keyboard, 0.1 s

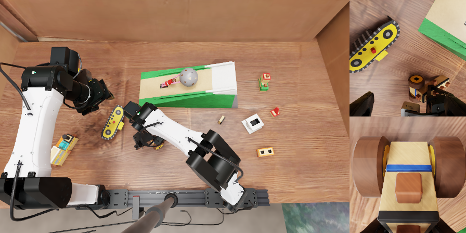R -54 790 199, 15 98 9, -53 0 85, 31. L -245 625 270, 27 94 19, 82 -33 48, 64. Camera 850, 0 95 33, 100 0 0

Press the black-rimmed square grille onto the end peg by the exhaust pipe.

R> a1 r2 w1 z21 L> a7 f1 s1 e1 z8
